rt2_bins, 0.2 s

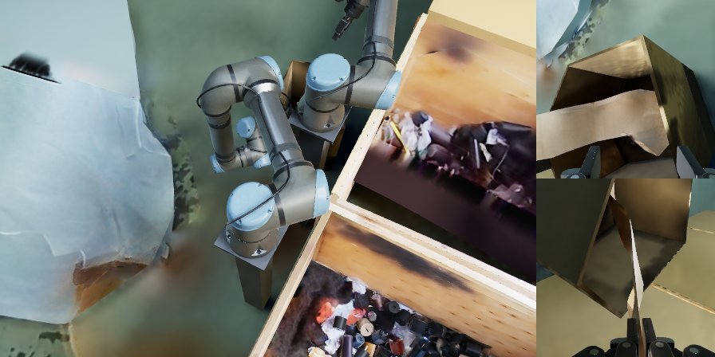R -140 395 566, 36 74 -56, -6 62 78, 7. L -169 847 602, -23 -54 -81, 1 83 -55, 66. Camera 238 -588 2197, -20 38 -90, 89 46 0

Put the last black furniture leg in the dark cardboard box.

0 132 129 111 126 129 125 255 128 128 128 128 128 128 62
